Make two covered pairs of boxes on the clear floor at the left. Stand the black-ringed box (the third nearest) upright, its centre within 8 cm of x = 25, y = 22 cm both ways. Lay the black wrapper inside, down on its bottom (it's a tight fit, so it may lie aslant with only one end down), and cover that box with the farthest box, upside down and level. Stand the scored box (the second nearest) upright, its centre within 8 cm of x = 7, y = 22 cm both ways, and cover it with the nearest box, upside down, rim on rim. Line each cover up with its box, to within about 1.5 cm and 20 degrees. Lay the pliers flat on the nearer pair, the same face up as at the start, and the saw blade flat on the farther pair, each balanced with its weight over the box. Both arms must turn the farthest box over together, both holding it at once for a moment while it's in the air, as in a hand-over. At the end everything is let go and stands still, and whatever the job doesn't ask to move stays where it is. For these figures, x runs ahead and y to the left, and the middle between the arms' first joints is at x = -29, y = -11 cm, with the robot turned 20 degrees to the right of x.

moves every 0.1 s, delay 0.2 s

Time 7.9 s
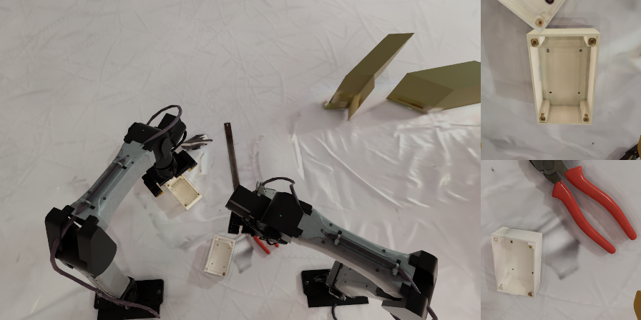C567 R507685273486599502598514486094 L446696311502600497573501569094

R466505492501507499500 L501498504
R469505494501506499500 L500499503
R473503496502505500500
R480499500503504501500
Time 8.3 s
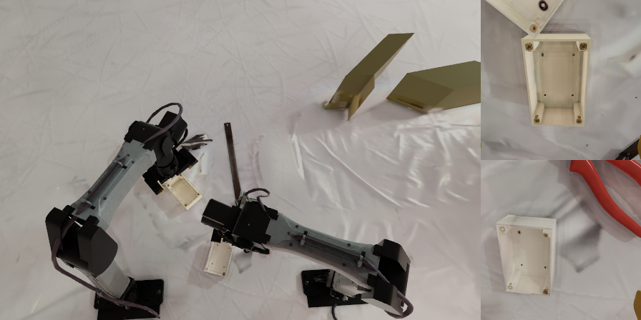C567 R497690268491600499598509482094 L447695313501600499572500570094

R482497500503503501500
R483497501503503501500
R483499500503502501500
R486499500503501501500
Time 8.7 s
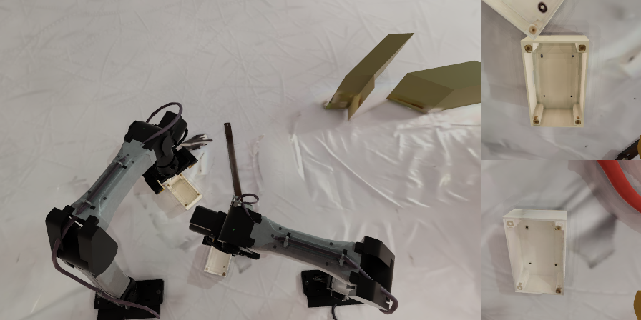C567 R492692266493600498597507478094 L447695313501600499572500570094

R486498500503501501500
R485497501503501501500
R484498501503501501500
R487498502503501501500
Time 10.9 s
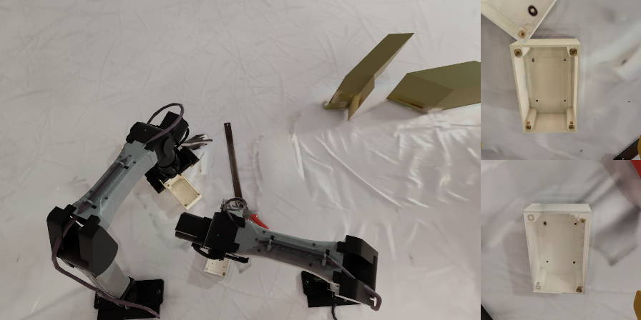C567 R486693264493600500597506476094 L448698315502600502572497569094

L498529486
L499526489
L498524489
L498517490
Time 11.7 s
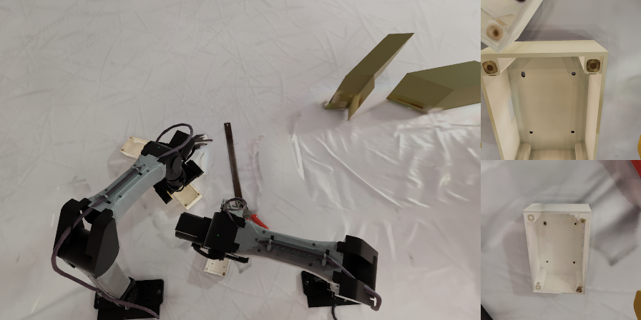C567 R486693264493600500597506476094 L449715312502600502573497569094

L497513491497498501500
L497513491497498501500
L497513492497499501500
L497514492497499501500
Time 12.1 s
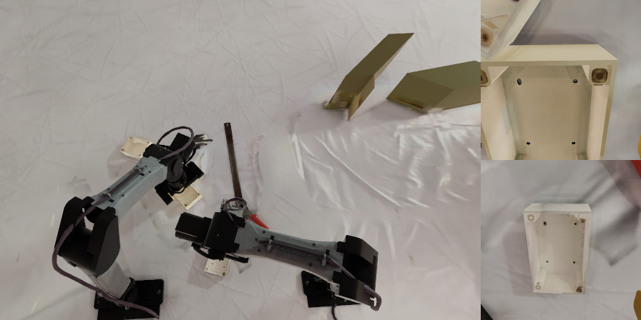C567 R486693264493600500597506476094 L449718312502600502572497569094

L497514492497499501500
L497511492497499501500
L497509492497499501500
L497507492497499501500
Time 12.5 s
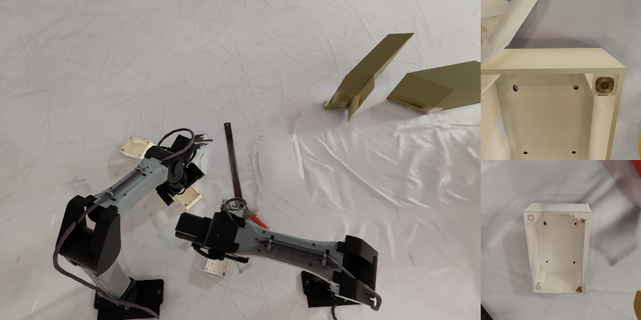C567 R486693264493600500597506476094 L449720312502600503572497569094

L497507492497499501500
L497507492497499501500
L497507492497499501500
L498505494
L499503496
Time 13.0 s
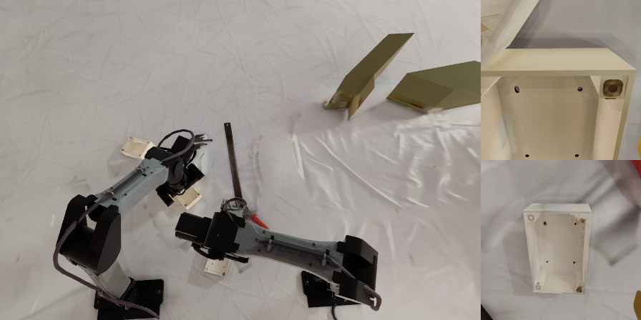C567 R486693264493600500597506476094 L448721311502600502572498569094

L500501498
hold
hold
hold
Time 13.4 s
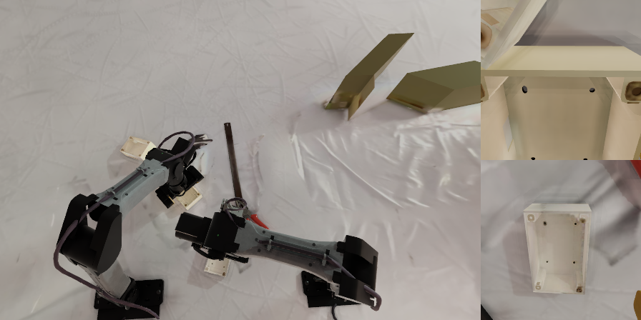C567 R486693264493600500597506476094 L448722310501600500571499570094

L500500500500500500460
L500500500500500500460
L500500500500500500474
L500500500500500500480
L500500500500500500480
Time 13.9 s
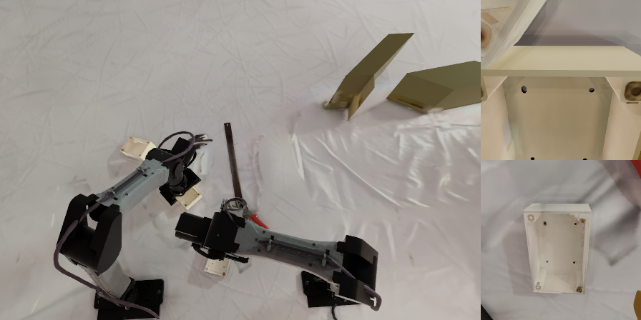C567 R486693264493600500597506476094 L448722310501600500571499570067

L500499500500500500480
L500493500500503500490
L500487500500506500490
L500473501500512499490
L501459502501517499490
L498450507504523497490
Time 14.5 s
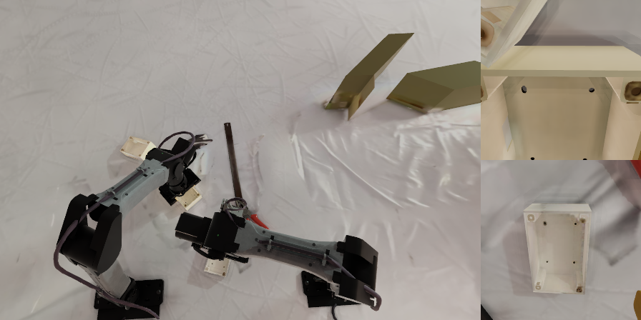C567 R486693264493600500597506476094 L447722308500600498573501569067

L494445509507527495490
L482452503508529495490
L471461499508530495490
L462473493506528497490
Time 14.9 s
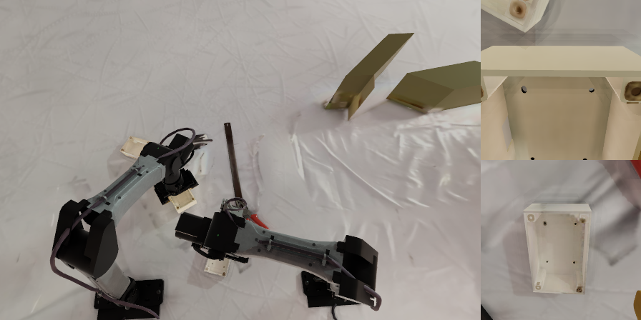C567 R486693264493600500597506476094 L445712305499600494585504552067

L457485484503528499490
L464492484502524499490
L464493485502524499490
L462492485503525499490
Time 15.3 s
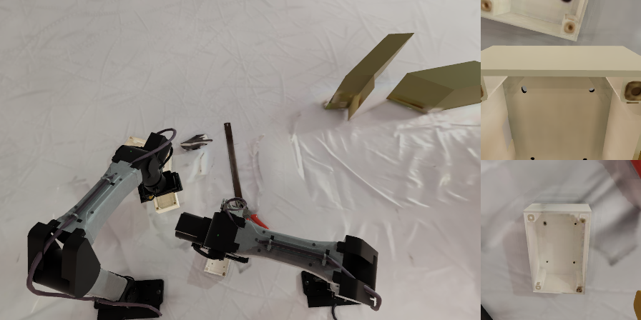C567 R486693264493600500597506476094 L435707304501600498594500533067

L465491488503522499490
L465491489504523499490
L464493488504525499490
L468493488504522499490
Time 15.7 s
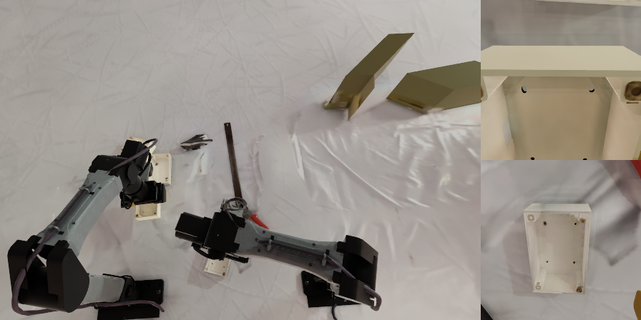C567 R486693264493600500597506476094 L422707297501600495599499512067

L467493489504523499490
L464493488505524499490
L469494490504521500490
R498506496498499500500 L469495490505523500490
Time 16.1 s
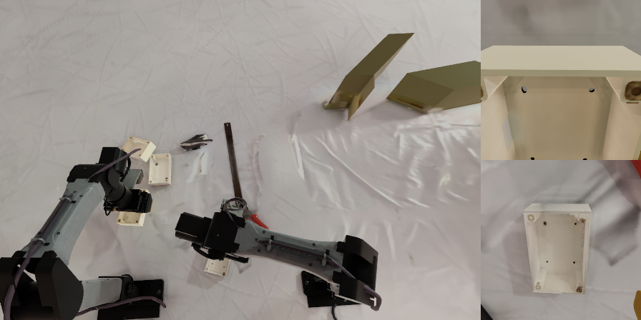C567 R486693264493600500597506476094 L411707292502600495600498494067

R496513492496499500500 L465496489504524500490
R496513492496499499500 L470496490504520500490
R496524485493499498500 L474503492504520501490
R495534478491499497500 L475511492505519501490
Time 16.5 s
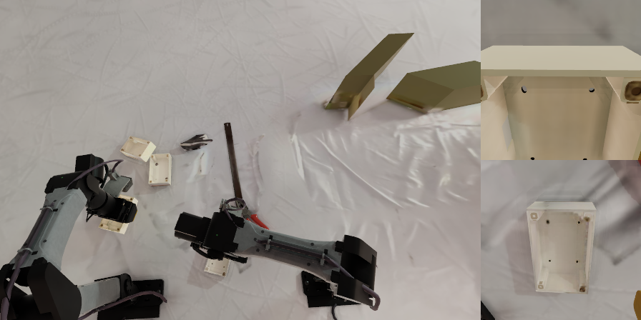C567 R485694264492600499597507476094 L400708288503600494597496477067

R497537476490498496500 L475512491504517501490
R501539476490499495500 L482513493503514501490
R501536480492499496500 L489513498503511501490
R502533482493499496500 L493513498502507501490
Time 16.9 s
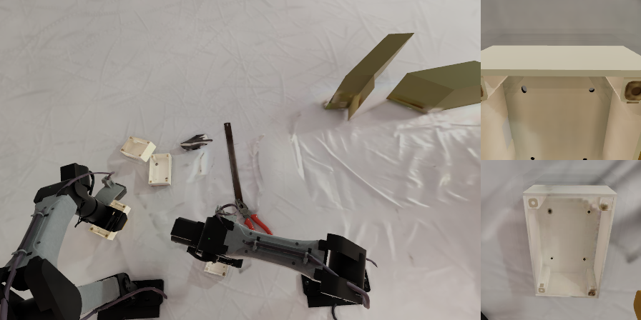C567 R481702260493599492597505477094 L393713285503600496593496463067

R504525485495499496500 L494509498501504500490
R506522488496500497500 L495508498
R506520490497500498500 L496508500
R507521490497500497500 L497507500
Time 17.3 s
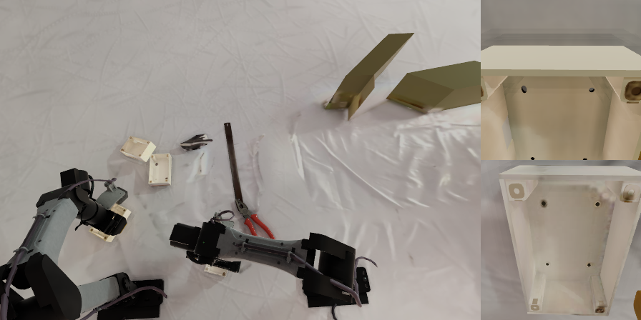C567 R480710257495599487597502477094 L391718285502600497590497456067

R507520491498500496500 L497506500
R507516492498500496500 L496503500
R507515492498500497500 L496503501
R507516493 L497504501
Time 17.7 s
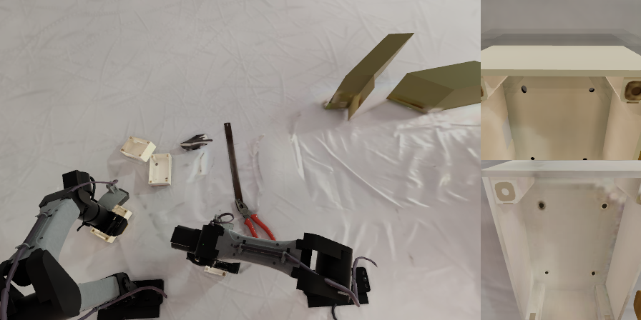C567 R479714256495599486597502477094 L391720284502600497590497456067

R508517492498499497500 L497505501
R509517493498499497500 L497505500
R508514493499499497500 L497502500
R508511493499499497500 L497501500
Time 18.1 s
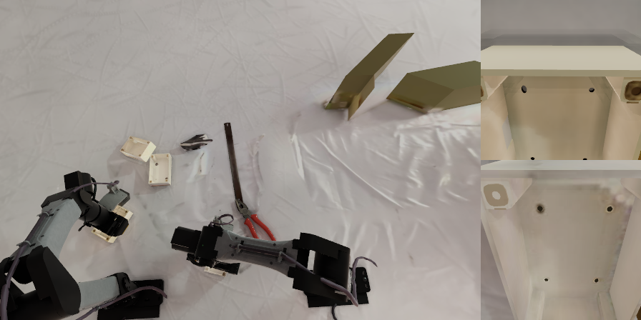C567 R479716255494599486597502476094 L391722285502600497590497456067

R508509494499499497500 L497501500
R508509494499499497500 L497501500
R508509495 L497501500
R508509495 L497501499
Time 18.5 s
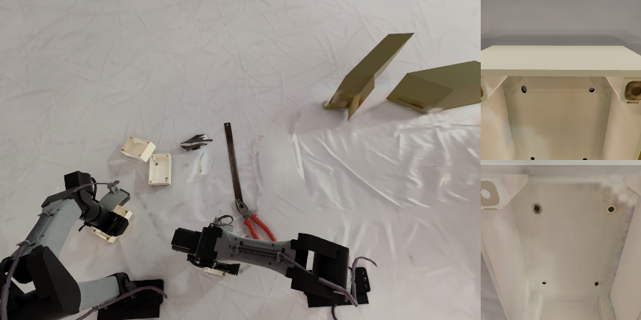C567 R479717255495599486597502477094 L391722285502600498590497456067

R506507495 L498501499
R503504497 L499501499
R501502499
R501501500
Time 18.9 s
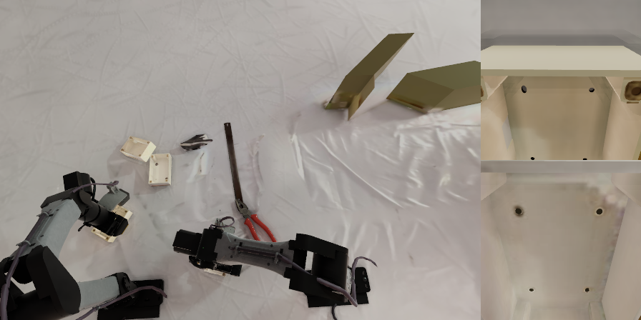C567 R481719254497599485597499477094 L391722285502600498589497455067

hold
hold
hold
hold
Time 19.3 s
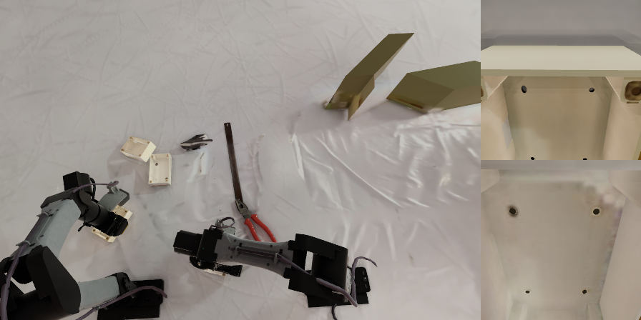C567 R481720253498599485597499478094 L391722285502600499589497455067

R500499500500501501460 L499500499500500501527
R500499500500501501460 L500500499500500501527
R500499500500500500474 L500500500500500500519
R500498500500500500480 L499497504
R500498500500500500480 L499497504
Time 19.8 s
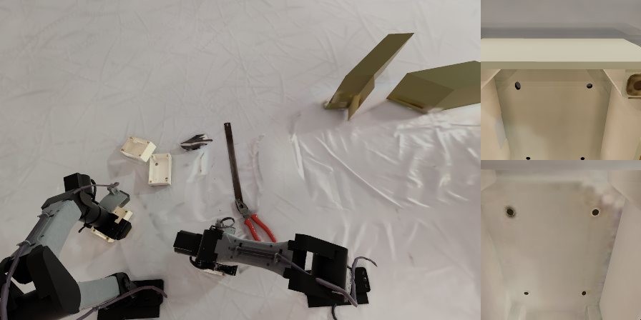C567 R481720253497599485597499477067 L390723284502600497589497455093

R500498500500500500480 L499497504
R499492500499499505490 L500491504
R498485500498498510490 L500485504
R498477501497496517490 L501472507502501499500
R496469502496494522490 L502461510504502498500
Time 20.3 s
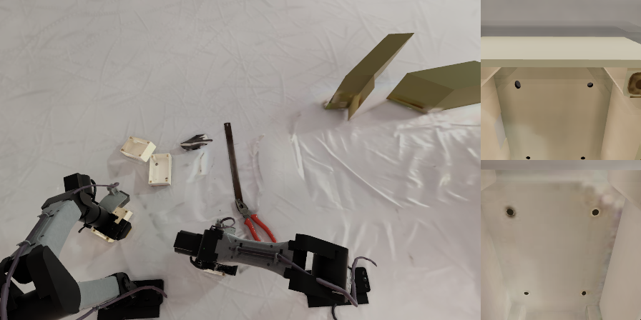C567 R481720253496599485597501477067 L390723283502600497589496456093

R494467507497493524490 L507454516507505493500
R493469508499492524490 L514452519510507487500
R495477505499493518490 L515462518510507487500
R495479507500492518490 L519466519511509484500
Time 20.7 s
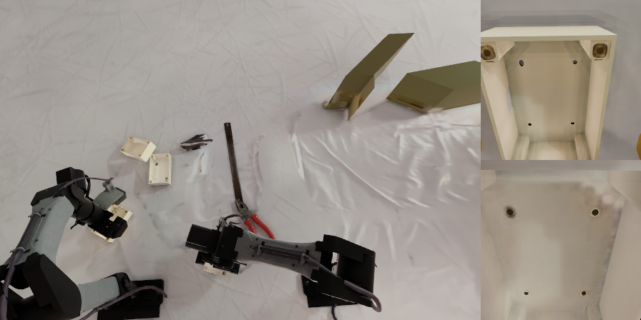C567 R480713254475595482596521480067 L392713284507600494589492454093

R492478511501491521490 L524466518511511481500
R491476516503490524490 L527465520512512478500
R490475517504490525490 L529466522513512476500
R489477518506489525490 L531468522513512474500
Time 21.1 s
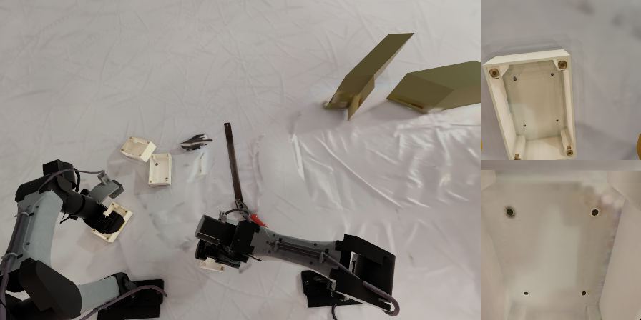C567 R478709257458588480590540484067 L397704287521598499583482447093

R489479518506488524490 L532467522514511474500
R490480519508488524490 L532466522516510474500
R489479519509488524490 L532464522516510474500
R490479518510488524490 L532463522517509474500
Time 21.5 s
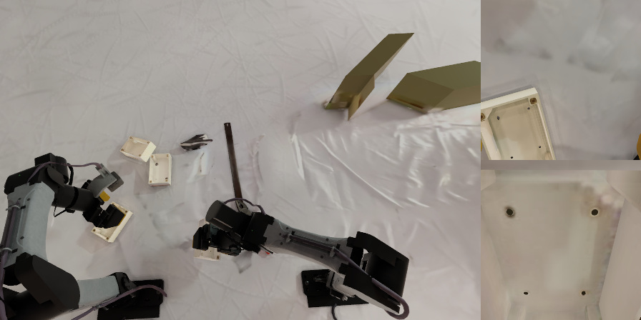C567 R473705265438576480578562492067 L405696292543590504571468437093

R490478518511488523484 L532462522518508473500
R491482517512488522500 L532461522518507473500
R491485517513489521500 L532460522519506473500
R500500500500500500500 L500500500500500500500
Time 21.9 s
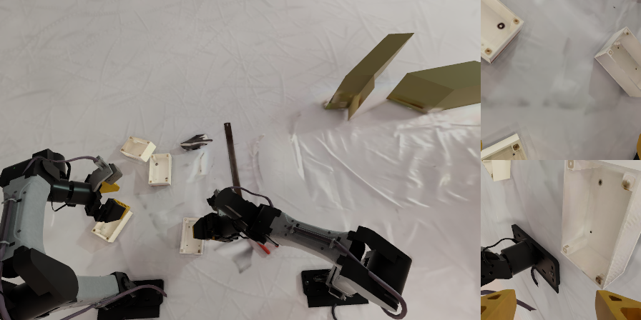C567 R468699273421559482559581506047 L414688297564576509557461428093

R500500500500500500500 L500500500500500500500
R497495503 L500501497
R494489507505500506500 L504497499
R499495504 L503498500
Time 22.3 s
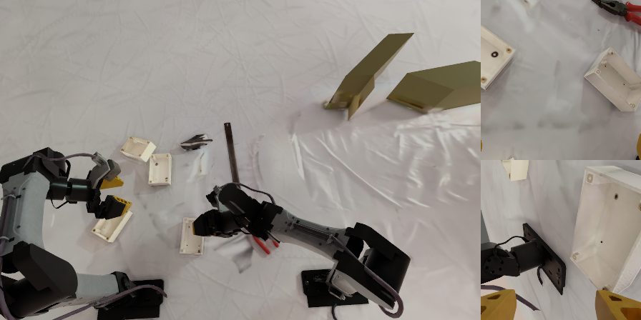C567 R467698275418553481553585509047 L416685299570571511553460425093

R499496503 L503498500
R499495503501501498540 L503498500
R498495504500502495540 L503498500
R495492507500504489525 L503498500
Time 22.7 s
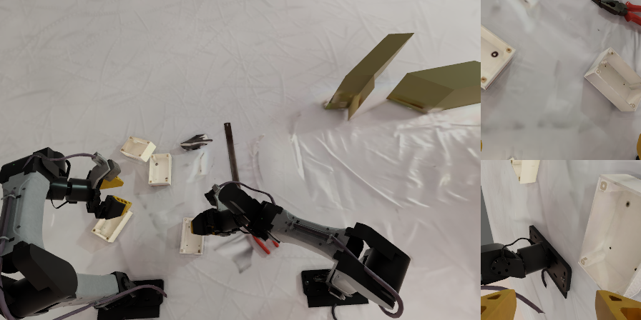C567 R467697275417552482551585511047 L416685299570571511553460425093

R489484512501505487507 L503498500
R486484513502506484500 L503498500
R486488514502506482500 L502498500
R487491514503506480500
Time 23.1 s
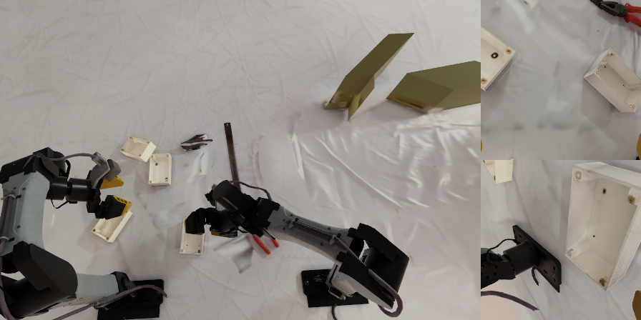C567 R469698275425563480563577505093 L416685299570571511553460425093

R487491515504506480500
R488491515506505480500
R488492515506504480500
R488493515507503480500
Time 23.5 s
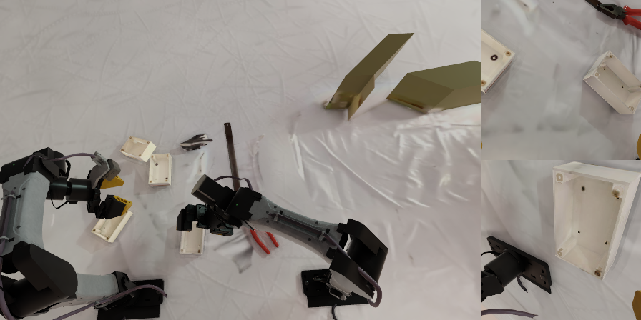C567 R467695276445581479583556499093 L417684299571570512553459425093

R488493515507503480500
R489494514508502481500
R490495514508501482500
R491496513508501485500
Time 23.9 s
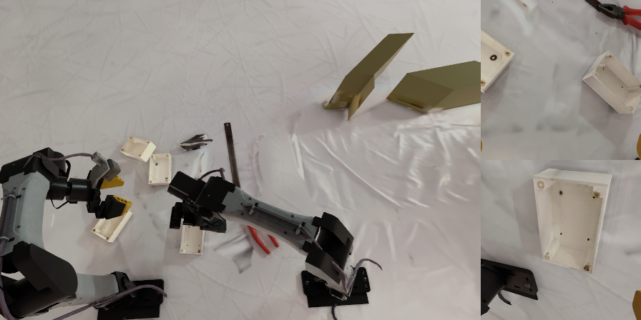C567 R465693277469593481595531499093 L417684299571570512552459425093

R492497512507500489500
R494498510507500494500
R495499508506501498500
R497499506504501499500
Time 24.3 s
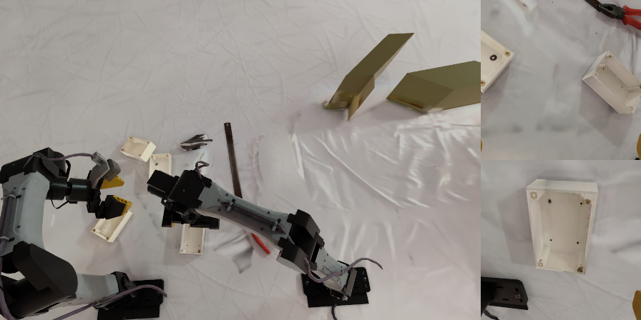C567 R463692279485598484599515500093 L417684299571570511552459425093

R499499505503501499500
R498499504503500499500
R499500504503500499500
R499500503
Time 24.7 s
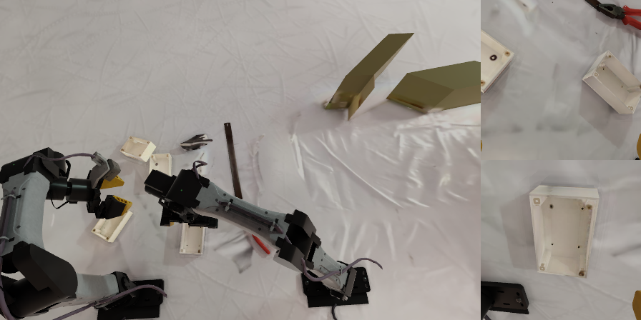C567 R463692280486598486599514500093 L417684299571570511552459425093

R499501502
hold
hold
hold
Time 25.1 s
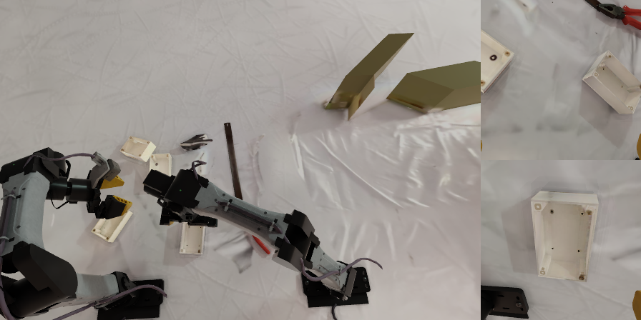C567 R462692281486598488599514500093 L417684299571570511552459425093

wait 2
R499507495499500498500
R498514491499500497500
R497526483498501494500
R498535478497501492500
R499540479497502491500
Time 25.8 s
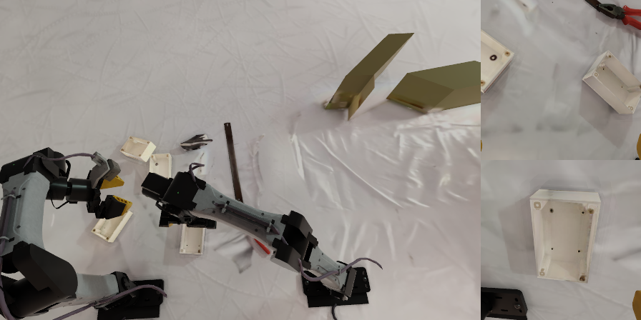C567 R462693279488599488599512501093 L417684299571570511552459425093

R501543481498502491500
R502539485498502492500
R503535488499502493500
R504527492499502494500
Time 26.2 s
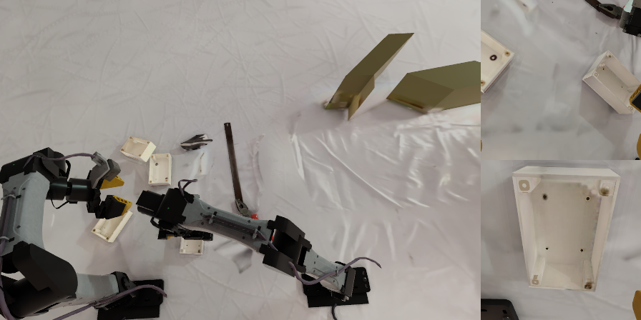C567 R460704272495599486600505501093 L417684299571570511552459425093

R505523494499502496500
R504521496499501497500
R505521496499501497500
R505519496499501497500
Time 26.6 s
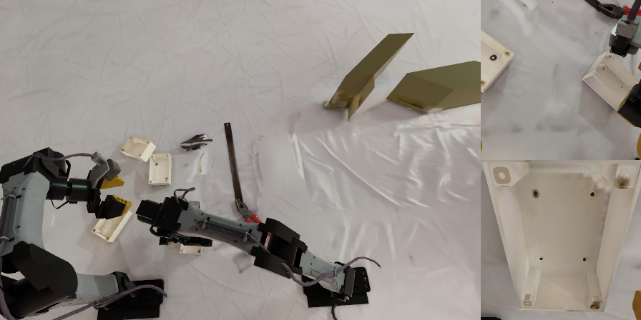C567 R459711269498599485600502499093 L417684299571570511552459425093

R506517496499500497500
R506516497499500497500
R506516497
R506517497
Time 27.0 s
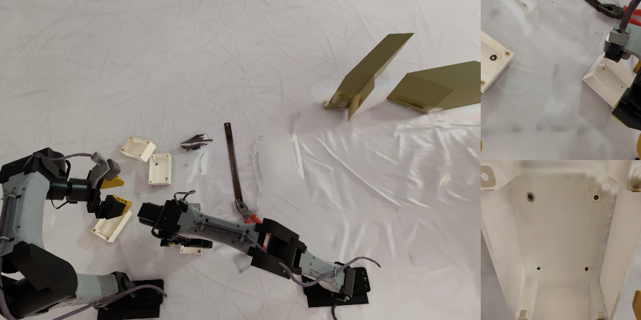C567 R459714269499599485600501499093 L417684299571570511552459425093

R506518497
R506515497
R506512498
R506509498
